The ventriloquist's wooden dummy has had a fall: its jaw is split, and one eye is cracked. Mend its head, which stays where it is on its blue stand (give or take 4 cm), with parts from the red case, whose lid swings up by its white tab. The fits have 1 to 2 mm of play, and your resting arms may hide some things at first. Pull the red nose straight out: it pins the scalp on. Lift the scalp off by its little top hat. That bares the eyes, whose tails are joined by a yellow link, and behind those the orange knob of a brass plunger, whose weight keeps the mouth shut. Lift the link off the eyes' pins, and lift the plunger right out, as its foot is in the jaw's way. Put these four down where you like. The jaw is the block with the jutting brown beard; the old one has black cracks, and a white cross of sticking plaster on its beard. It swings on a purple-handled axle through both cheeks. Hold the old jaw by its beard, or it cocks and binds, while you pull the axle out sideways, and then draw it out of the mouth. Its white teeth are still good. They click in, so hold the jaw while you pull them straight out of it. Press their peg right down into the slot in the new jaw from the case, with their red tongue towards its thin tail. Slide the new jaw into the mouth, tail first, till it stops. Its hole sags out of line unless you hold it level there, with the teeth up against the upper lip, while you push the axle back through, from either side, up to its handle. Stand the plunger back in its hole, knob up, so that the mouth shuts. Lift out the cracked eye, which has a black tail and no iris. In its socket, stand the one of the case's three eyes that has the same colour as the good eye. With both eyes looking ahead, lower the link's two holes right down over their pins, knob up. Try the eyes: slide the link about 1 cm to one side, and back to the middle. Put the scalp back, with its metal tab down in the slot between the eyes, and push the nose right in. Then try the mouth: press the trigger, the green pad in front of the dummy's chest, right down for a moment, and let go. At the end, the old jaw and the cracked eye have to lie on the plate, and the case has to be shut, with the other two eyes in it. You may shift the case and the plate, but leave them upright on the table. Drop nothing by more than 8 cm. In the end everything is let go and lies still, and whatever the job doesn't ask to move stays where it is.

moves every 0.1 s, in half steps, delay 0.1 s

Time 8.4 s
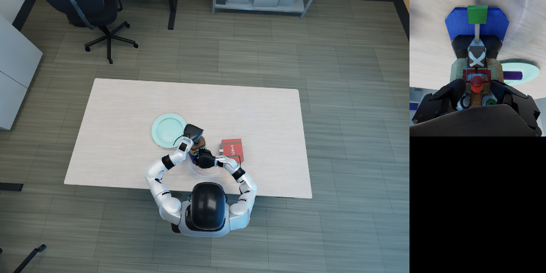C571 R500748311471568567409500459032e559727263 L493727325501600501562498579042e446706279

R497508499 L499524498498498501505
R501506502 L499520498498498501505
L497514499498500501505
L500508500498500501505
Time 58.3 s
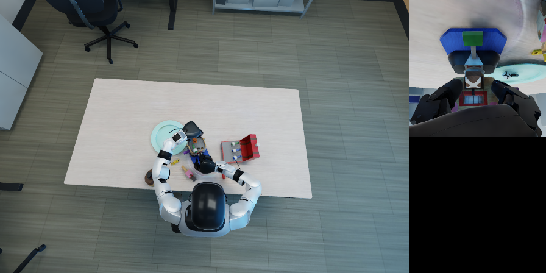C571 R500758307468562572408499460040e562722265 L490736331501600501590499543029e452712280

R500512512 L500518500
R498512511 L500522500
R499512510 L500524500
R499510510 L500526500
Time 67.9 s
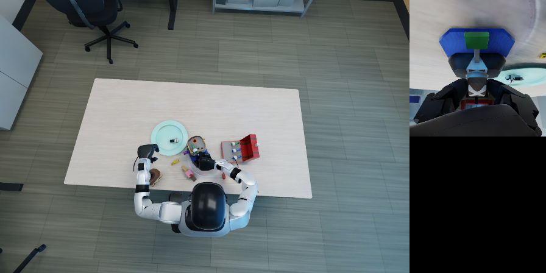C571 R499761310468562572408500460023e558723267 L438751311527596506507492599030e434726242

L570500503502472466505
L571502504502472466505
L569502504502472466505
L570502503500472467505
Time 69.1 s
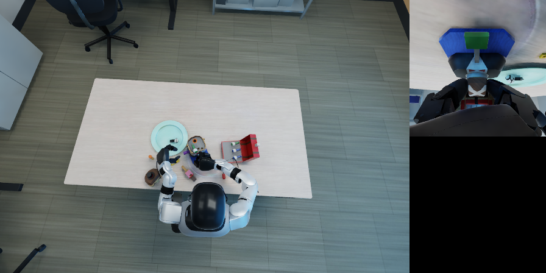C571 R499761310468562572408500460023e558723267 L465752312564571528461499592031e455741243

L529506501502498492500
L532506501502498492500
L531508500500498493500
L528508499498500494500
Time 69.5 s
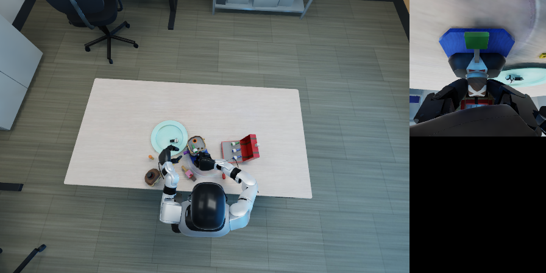C571 R499761310468562572408500460023e558723267 L468753313566568532457500590031e458741243

L523504499
L521502499
L519500500
L519500500
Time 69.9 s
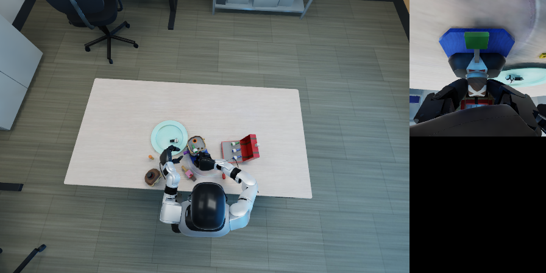C571 R499761310468562572408500460023e558723267 L469754313567567532456501590031e459742243

L518500498
L518500498
L513500499
L509500499
L504498500
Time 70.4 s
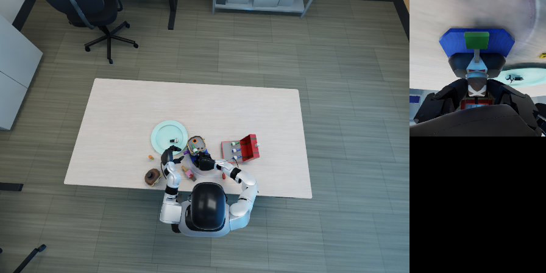C571 R499761310468562572408500460023e558723267 L470754312567567531458501591031e460742243

hold
hold
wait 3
L508508505
L514514508
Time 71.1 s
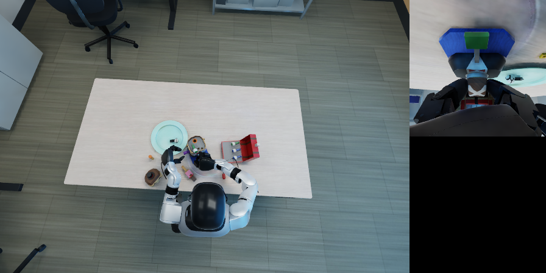C571 R499761310468562572408500460023e558723267 L471754312567567531458501591031e460742243

L517518508
L515518505
L513516506
L513516506
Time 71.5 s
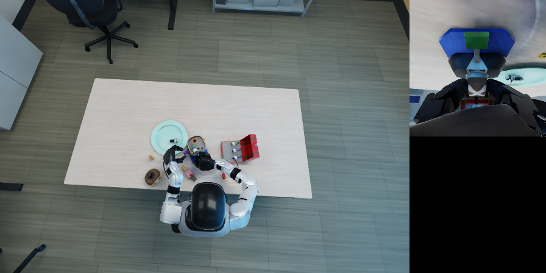C571 R499761310468562572408500460023e558723267 L474756314567567531458500591031e462742243

L513516506500500500500
L513516506
L509510504
L507506503
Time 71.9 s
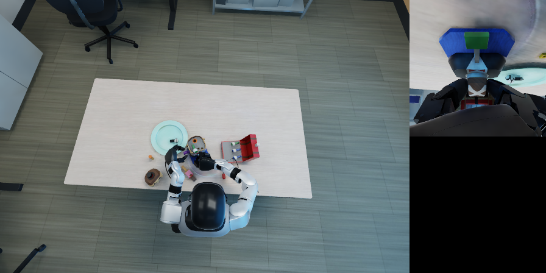C571 R499761310468562572408500460023e558723267 L475758315567567532458499591031e463742243

L504504500
L504504500
L504504500
L504504500
L502502499
L502500499
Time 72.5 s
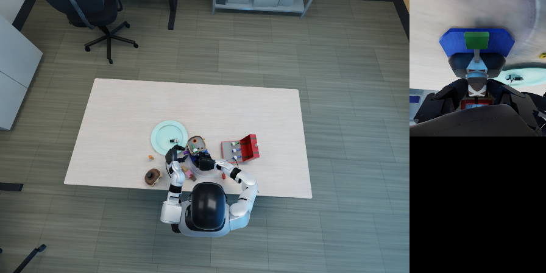C571 R499761310468562572408500460023e558723267 L475759315567567531458500591031e464742244

hold
L500500500499500498467
L500500500499500498467
L500500500500500500478
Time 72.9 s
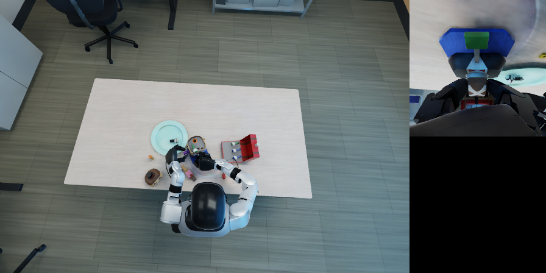C571 R499761310468562572408500460023e558723267 L476759315568567531458501591016e464742244

L500500500502500499489
L500500500502500499489
L500500500502500499489
hold
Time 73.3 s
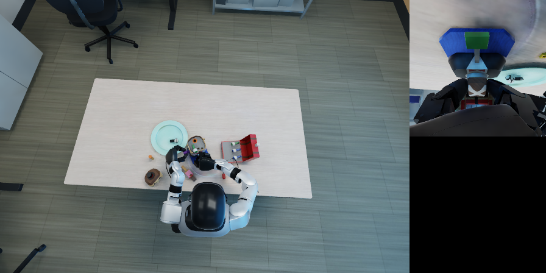C571 R499761310468562572408500460023e558723267 L476759315568567531458500591016e464742243

hold
L483500492
L467500485
L451500479
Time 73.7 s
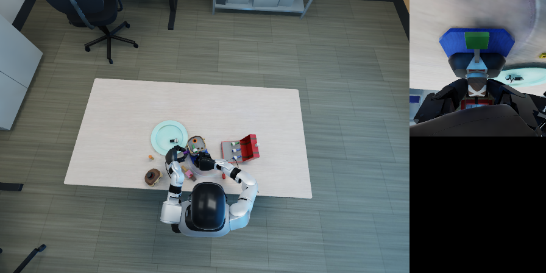C571 R499761310468562572408500460023e558723267 L475759314568566531458500591016e463742243

L446500478
L448500478
L453500482
L460500485
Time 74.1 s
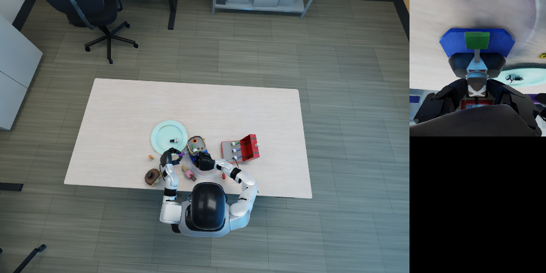C571 R499761310468562572408500460023e558723267 L467759311569566531459500591016e459742239

L470500490
L474498493
L476498492
L475500490
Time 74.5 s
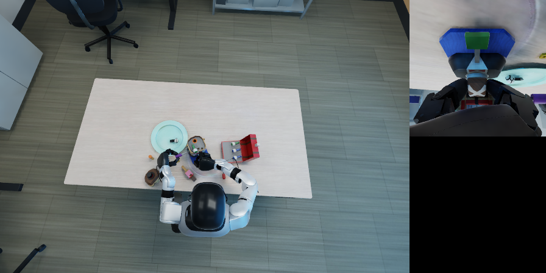C571 R499761310468562572408500460023e558723267 L463759309569566531459501591016e457741237

L476500492
L476498492
L476498492
L480500494
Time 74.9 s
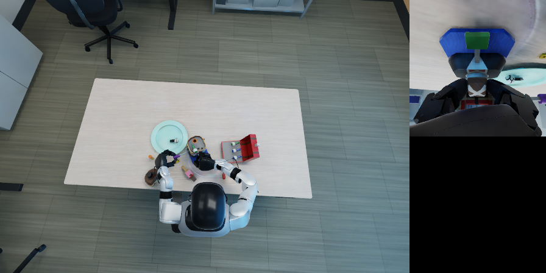C571 R499761310469562572408500460023e558723267 L461759308568566531459500591016e456741235

L486500497
L492500498
L491500496
L491500496
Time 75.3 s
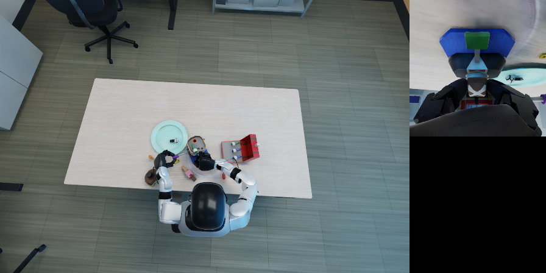C571 R499761310469562572408500460023e558723267 L459759307568566531459500591016e455741235

L492500498
L496500500
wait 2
R500504500507500503490 L497500499499498503538
R500510500513500506490 L497500499499498503538
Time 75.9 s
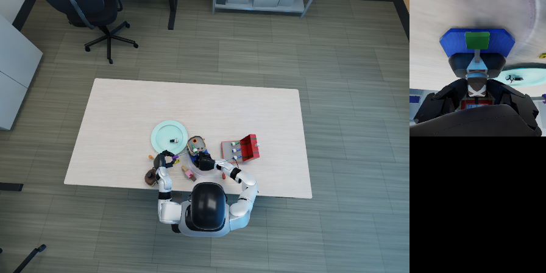C571 R499761310468561572408500460023e558724266 L459759307568566531458501591017e454741234

R499514498520498509490 L484484494499500503529
R498516497519496507490 L473470484500502500519
R499510498512498504490 L475444483502508503513
R499506498 L486426485502514503509
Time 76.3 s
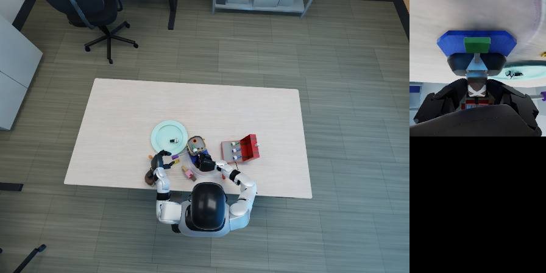C571 R499763310465552578409500459023e557726265 L455755305567568531458499591039e451739234

R498504497 L495424489503516505507
R501506487e505492504 L506424491503520508506
R504506481e511490502 L518422495505524508506
R507504474 L524420497505526511505
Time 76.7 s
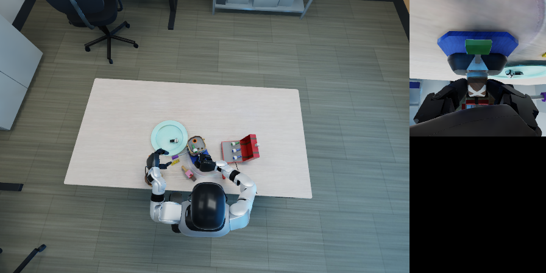C571 R500763309465551579409501459023e558726264 L455741304566571524471495595042e444736237

R508502471 L535426495506530513505
R510500467 L543432494505534516505
R507500474 L533458496503524512505
R507498470493498497490 L537472495501526513505
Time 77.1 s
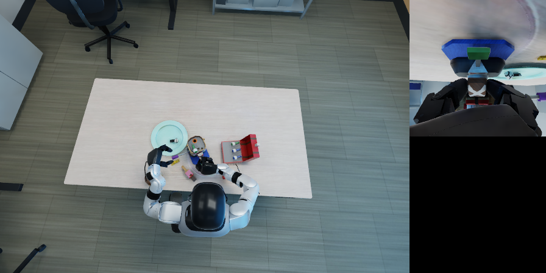C571 R501763305465551578409500459023e561725263 L462728304564576515490489599042e438731243

R511498465490498495490 L546478494502530515505
R513498454487498494490 L562480496506538520505
R515498453487498494490 L568488495506538520505
R522498448488492496490 L571498493507540522500
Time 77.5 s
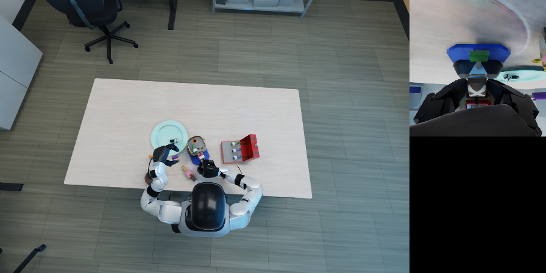C571 R504762300467556576409500460023e566722261 L471725303558581504512486598042e437728250

R528498444491484496490 L572502494507540522500
R533498441491478496490e535466487 L574504493507540522500e521494548
R535498440491476496490e533464488 L573504496507540522500e526494552
R521500456492484498490 L572504497505538523500
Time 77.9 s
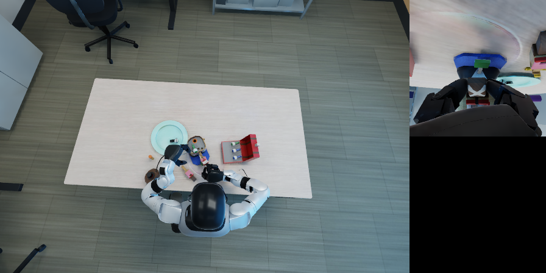C571 R511761292461560570413502450023e571718259 L485724301548587495539483591042e439725258

R507502474494494502490 L570506498505538523500
R502480489 L572508497505538523500
R511460495494502499490 L573508496505538523500
R518448495492502498490 L572506497506538525500
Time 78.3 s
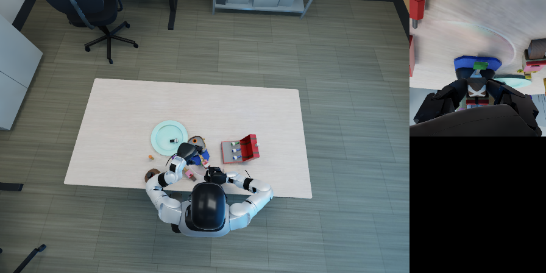C571 R513758290459560569414501448023e574713258 L498724300535593489562486577042e445723268

R518446495489504498490 L573504499506538525500
R524452497489504498490 L568506499505536523500
R524462497489506498490 L562504501506532520500
R521474496489504498490 L548504500502524515500
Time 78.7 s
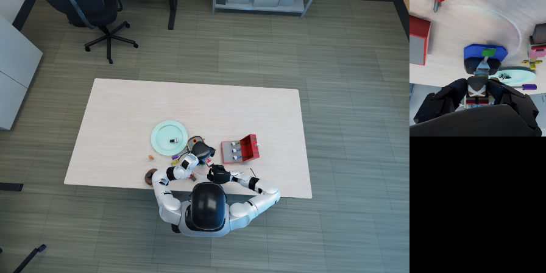C571 R518749290463564567413501451023e578706256 L511724299519597487580492560042e452720275

R518482495490504499490 L534512502502518511500
R517486496492502498490 L525516503501512509500
R515490498494502499490 L522516505502510506500
R513492499494502499490 L520510506503508505500
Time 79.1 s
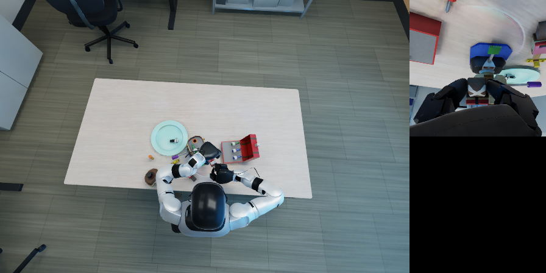C571 R521746290465567566412501452023e580702254 L516727298512598486586497552042e456719278

R512494500494504499490 L518506505504508502500
R511496498494502499490 L516504506504506502500
R511496498 L516504506503506501500
R511496498494502499490 L516504506501506502500
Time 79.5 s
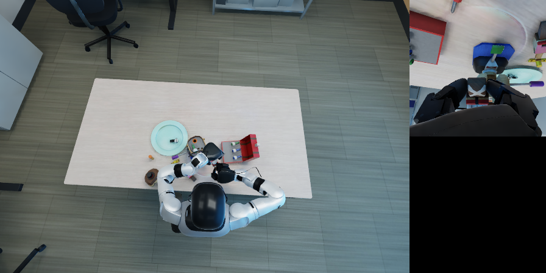C571 R522745290466568565412500453023e580700253 L518730298509599487588498548042e458719278

R509496499 L513500506
R504498500 L509496506
L506494506
L506492506
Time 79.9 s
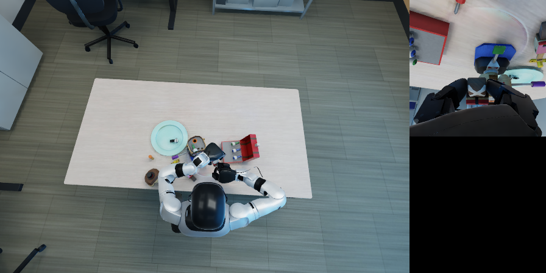C571 R523744291467569565411500454023e581699252 L519731298507599486589500546042e459719278

L504492507
L504490507
L503492505
L502494503
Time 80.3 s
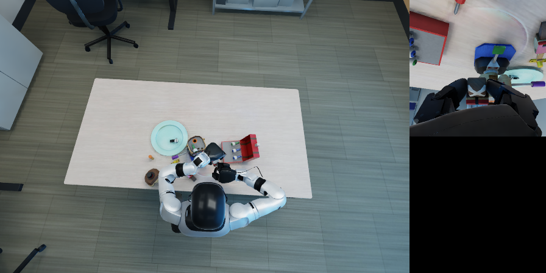C571 R523744291467569564411500454023e581699252 L520730298508599487589499546042e459719278

L501496502
hold
hold
hold
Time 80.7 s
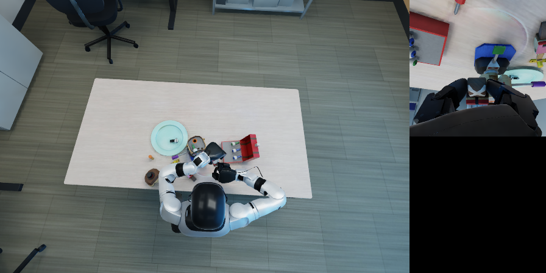C571 R523744290467569564411500454023e581699252 L520730298508599487589499546042e459719279

hold
L500510500504498502500
L501518497505498504500
L501524497508498505500
L501524494507498503500
L501520494507498503500
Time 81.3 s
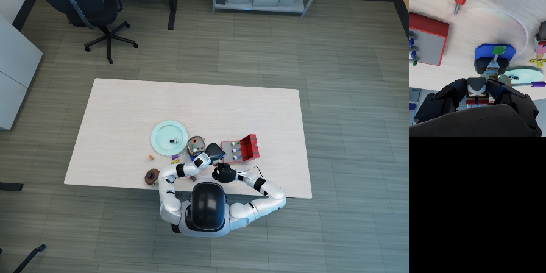C571 R523744290467569564411500454023e581699252 L520733298506599490588499547042e459720278

L501520494507498503500
L502520496507498503500
L502516496
L501510497
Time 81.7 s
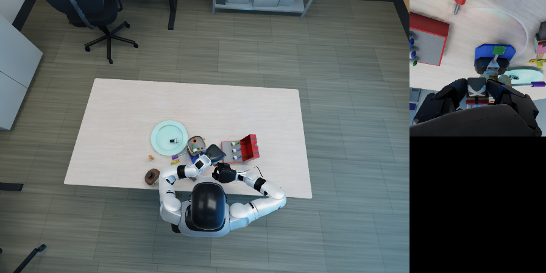C571 R523744290467569564411500454023e581699252 L520736298505600493587499549042e459721277

L499506498
L499504498
L499504498
L499504498
hold
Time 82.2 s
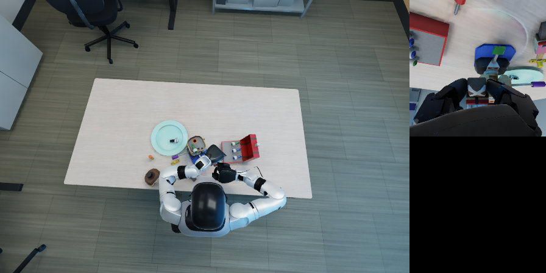C571 R523744290467569564411500454023e581699252 L520736298505600493587499549043e460721277

hold
hold
L499500498501500502460
L499500498501500502460
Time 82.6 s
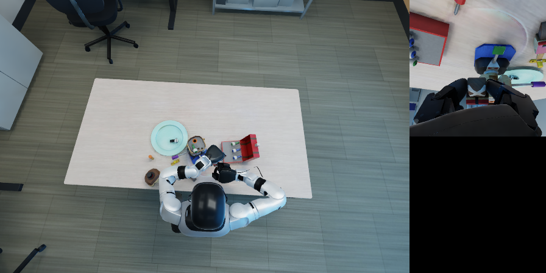C571 R523744290467569564411500454023e581699252 L520736297505600493587499548036e459721277

L499500498498500501467
L500500500498500501475
L500500500498500501475
L500500500500500500475
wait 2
L499486503
L498472504
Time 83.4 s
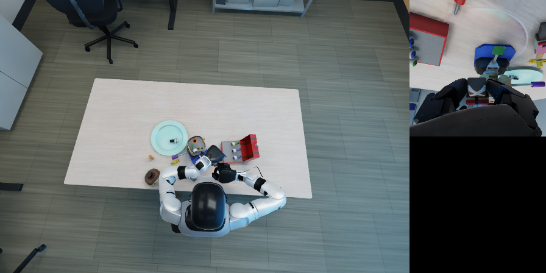C571 R523744290467569564411500454023e581699252 L520736297504600493588499548030e460721277

L498462504
R504504500 L499454506
R503504498 L499456506
L498458504
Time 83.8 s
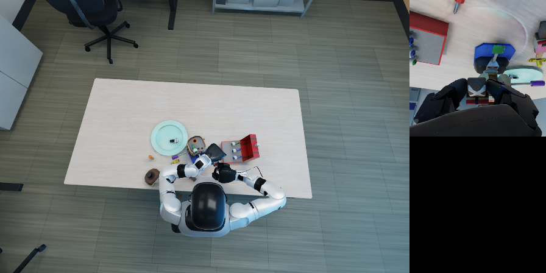C571 R524744290467569564411500454023e581699252 L519730298504600494588500548030e459718279

L469474508
L440488514499496498490
L425496517
L431504499503496498490
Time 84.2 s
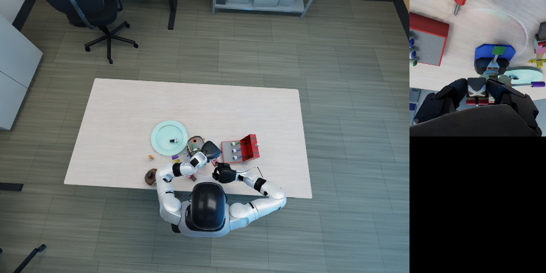C571 R524744290467569564411500454023e581699252 L511727301503600492586501551030e453717277

L431510485506494498490
L433516476507492500490
L436520474509490499490
L439528475509490499490
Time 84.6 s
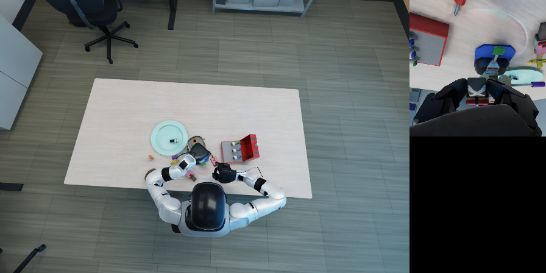C571 R524744290467569564411500454023e581699252 L498731297502600493583502555030e442718269

L442530475510490501490
L451540475510490501490
L461550473510490501490
L467554471510488501490
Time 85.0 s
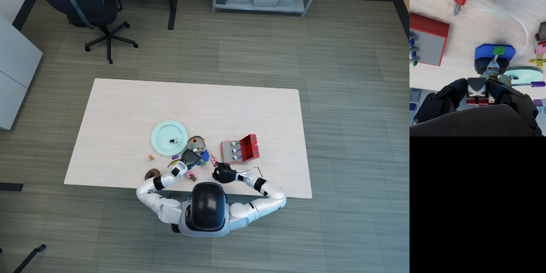C571 R524744290467569564411500454023e581699252 L488740292502600495579501562030e434719257

L473560472511490502490
L477566472509490504490
L483564473508492502490e499522439
L487546483507494503490e504520455
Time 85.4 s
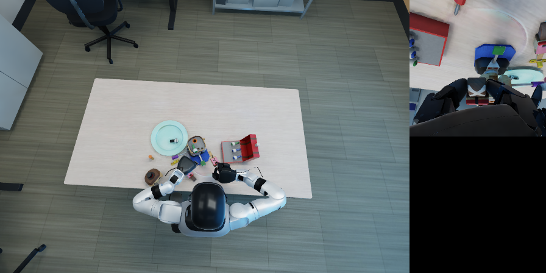C571 R524744290467569564411500454023e581699252 L484751287501600500574499567030e431722247

L492540488
L495536496
L496540493501498502490
L498538489
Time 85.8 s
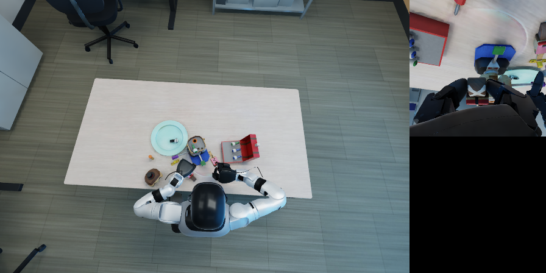C571 R524744290467569564411500454023e581699252 L483756287501600503573497568030e432724242

L497532488
L500528488
L500524488
L500524488
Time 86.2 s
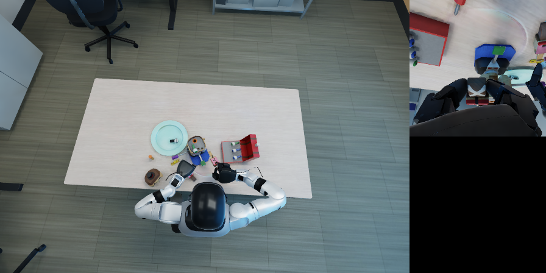C571 R524744290467569564411500454023e581699252 L482761286500600503572497569030e433725241

L499524487
L501522487
L501516487
L502510489
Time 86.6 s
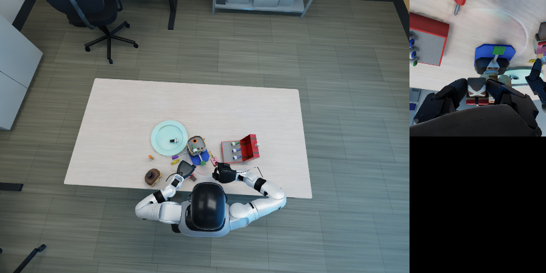C571 R524744290467569564411500454023e581699252 L482763286500600503572497569030e433726240

L501508490
L501506490
L502506489
L502506489
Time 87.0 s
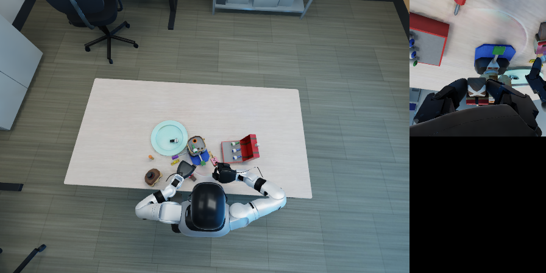C571 R524744290467569564411500454023e581699252 L482764286500600503572498569030e433726240

L502504492
L501502494
hold
hold
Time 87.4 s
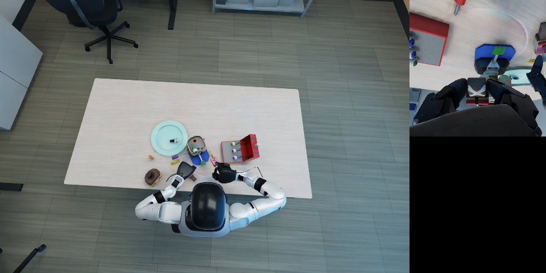C571 R524744290467569564411500454023e581699252 L482764285500600502573498569030e433726239

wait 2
L502502499
L502504499500498500490
L499510498
L497514499
L496516500
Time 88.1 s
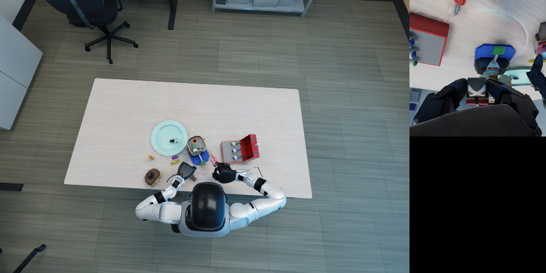C571 R524744290467569564411500454023e581699252 L482765284501600503572498569030e434726239

L498516501
L497514499
L496514498
L495512496495500503490
